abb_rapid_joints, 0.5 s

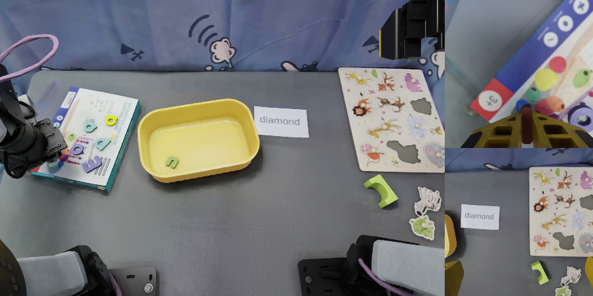R joints -12 76 97 -83 -6 -10, 273 -272 310, 47 0 -88, -1 -100 0, 94. L joints 24 80 45 -39 -2 -6, 248 344 60, 23 14 -96, 49 -87 -1, 7. Camera -25 33 625, 44 -5 -90, -5 -100 3
T_ROB_R: MoveAbsJ [-12.2,76.5,96.6,-82.9,-5.5,-10.1], vmax, fine, tool0;
T_ROB_R: g_MoveTo 94.4;
T_ROB_L: MoveAbsJ [23.5,80.2,44.7,-38.9,-2.2,-5.7], vmax, fine, tool0;
T_ROB_L: g_MoveTo 7.0;

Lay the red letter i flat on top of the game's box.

T_ROB_L: MoveAbsJ [24.1,81.1,42.5,-33.7,-1.5,-4.7], vmax, fine, tool0;
T_ROB_L: g_MoveTo 0.0;
